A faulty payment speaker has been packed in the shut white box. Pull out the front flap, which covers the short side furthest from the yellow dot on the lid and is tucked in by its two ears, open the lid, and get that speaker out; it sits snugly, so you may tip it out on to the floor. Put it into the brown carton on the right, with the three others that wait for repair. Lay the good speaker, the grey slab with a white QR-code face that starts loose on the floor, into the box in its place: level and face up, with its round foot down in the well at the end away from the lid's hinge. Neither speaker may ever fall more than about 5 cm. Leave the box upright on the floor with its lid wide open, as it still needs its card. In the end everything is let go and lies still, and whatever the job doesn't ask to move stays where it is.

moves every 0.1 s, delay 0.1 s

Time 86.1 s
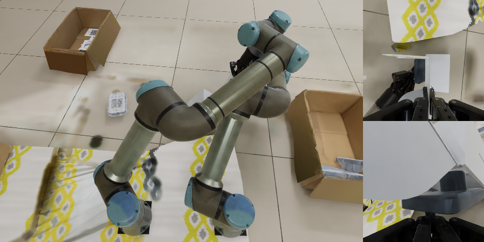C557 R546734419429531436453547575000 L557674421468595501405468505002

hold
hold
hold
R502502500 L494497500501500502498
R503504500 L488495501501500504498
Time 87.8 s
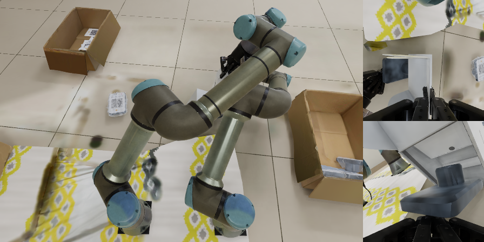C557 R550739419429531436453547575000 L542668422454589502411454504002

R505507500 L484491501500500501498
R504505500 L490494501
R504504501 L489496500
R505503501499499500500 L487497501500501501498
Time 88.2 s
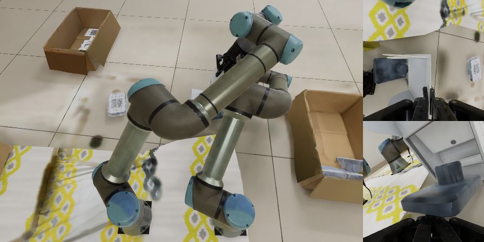C557 R551741419429531436453547575000 L537666422453588502412453504002

R506503501 L483497501
R507503500 L483497501500500502498
R506503500 L483497501
R507503500500499500500 L483497501
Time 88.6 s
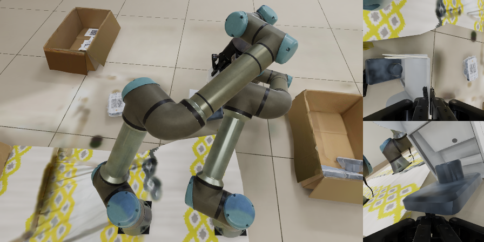C557 R553741419430531435453548574000 L532665422451587502413451504002

R506503501 L483497501501500501498
R507503501 L483497501
R505502500 L489497501
R505502500 L489498501
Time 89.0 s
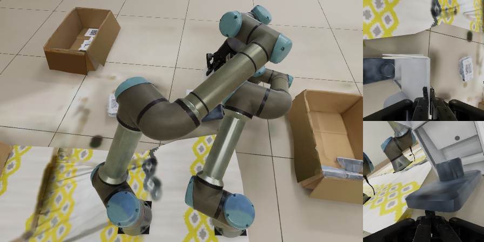C557 R555742419431531435452548574000 L526665422450587502413450504002

R505502500500499500500 L487498501500500501498
R507502501 L483499501
R507501501 L483498501
R507501501500499500500 L483499501500501501498
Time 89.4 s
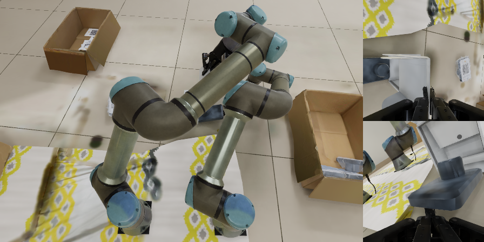C557 R557742420431531434451548573000 L521665423449586502414449504002

R507501500 L483498501
R507502500 L483499501
R507502500500499500500 L483498501
R505502501 L488499501
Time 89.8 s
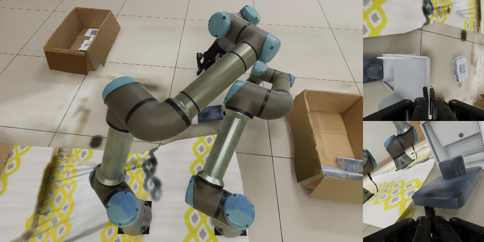C557 R559742420432531434451548573000 L516664423449586502414449505002

R505502501 L489499500
R505502501499499500500 L487499500
R506502500 L483499501500500499498
R507501500 L483499501500500498498
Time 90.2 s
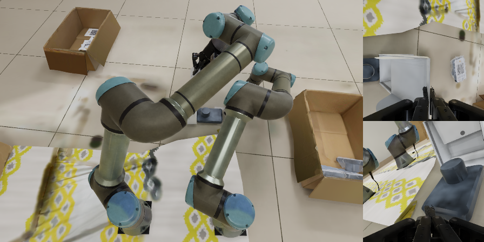C557 R561742420433531433450548572000 L510664423449586502414449505002

R507501500500499500500 L484499501
R507502501 L484499500500500498498
R506502501 L484499501500500498498
R506502501500499500500 L483499501500500497498
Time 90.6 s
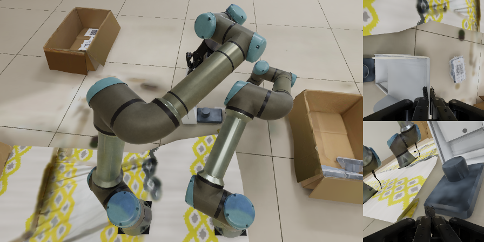C557 R563742420434531432449548571000 L504664423451587502413450505002

R505501500 L488499501
R505498500 L488500500500500497498
R505494501 L488501500500500497498
R506491502 L484501500500500496498
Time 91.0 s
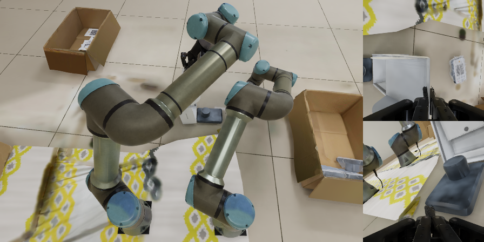C557 R564741421434531431448548571000 L500665424453588502412453505002

R506490502 L484501501500500495498
R506490501 L484501501500500495498
R506490501 L484501501500500495498
R506490502 L484501500500500496498
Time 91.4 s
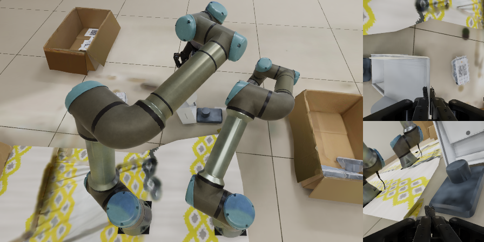C557 R566737421434531431448548571000 L494665424458591502409458505002

R506490502 L485501500500500496498
R504491501500500500540 L485503500500500494498
R501492501500501500540 L486504501500500492498
R500492501500501500540 L485505501500500491498
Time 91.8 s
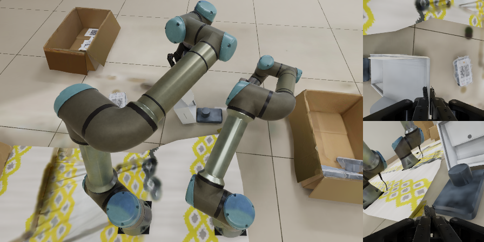C557 R567734422434531431448548571008 L488666424464593502407464505002

R500492502500502500540 L485505501500500491498
R501493501500502500540 L485505501500500491498
R500494501500502500540 L488503500500500493498
R500494500500501500537 L489504500500500494498
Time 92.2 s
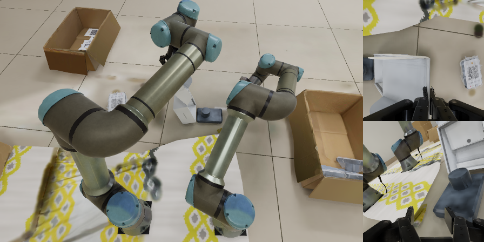C557 R567731422433531433450548572057 L483668425475597501403475505002

R500493501500501500525 L488505500500500493498
R500492501500501500513 L485506501499500491498
R500491502 L486505501499500490498
R500492501500502500500 L486506501500500491498
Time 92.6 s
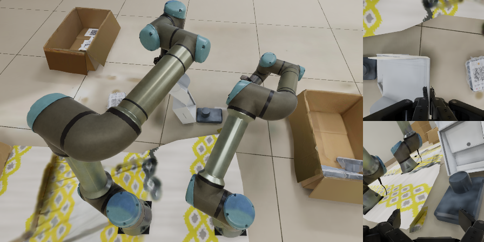C557 R567729422432530433450548572088 L478670425484599501401484505002

R500492501 L486507500500500491498
R500492501 L486507500500500492498
R500492501500501500500 L486507500500500491498
R500492502 L486507500500500492498
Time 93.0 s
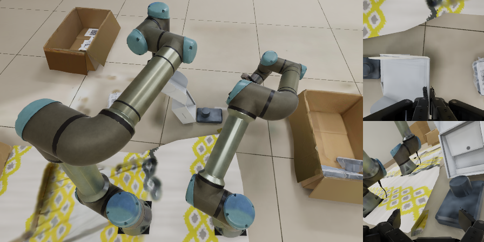C557 R566726423431530434451548573088 L473673425495600500400495505002

R500492501500502500500 L486507501500500491498
R500494501 L489505501500500493498
R500497500 L489506500500500493498
L489506500500500494498
